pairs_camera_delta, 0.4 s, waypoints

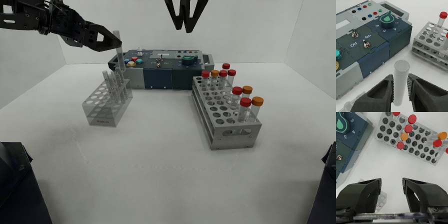R 34 -192 384, 2 81 59, 47 51 -72, 35. L -127 -162 405, 70 -2 71, 65 44 -62, 14. Camera 313, -2 -80 -60

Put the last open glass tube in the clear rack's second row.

R: position x=+86 y=+32 z=+33 rotation rx=+0.6 ry=+10.1 rz=+7.6 grip=-1 | L: position x=-67 y=-14 z=+41 rotation rx=+0.1 ry=+2.4 rz=+2.1 grip=-14
